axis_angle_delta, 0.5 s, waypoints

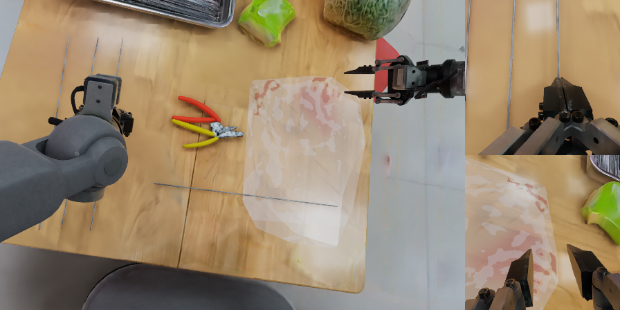R 533 -145 104, 11 67 -73, 87 29 40, 36. L 398 301 24, 54 3 -84, 6 -100 1, 2. Camera 103 228 848, 29 -20 -94, 14 -96 25

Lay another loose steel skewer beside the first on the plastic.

right gripper: 3.5
left position: -0.8 -3.0 2.4; rotation: 0.02 0.01 -1.00 8.0; gripper: 0.0
